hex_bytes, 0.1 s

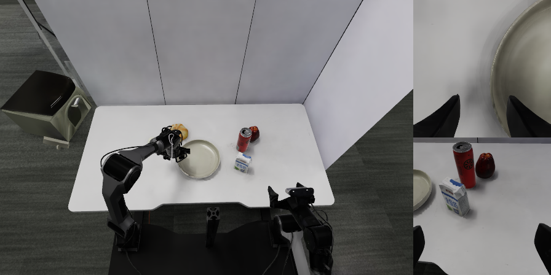R 295 824 309, -14 50 85, 99 4 14, 100. L -132 985 516, -3 99 15, 100 2 6, 41. Camera 1060, 1 84 54, 100 -2 0

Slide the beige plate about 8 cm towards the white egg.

80080080080080080000080080080080080080099E
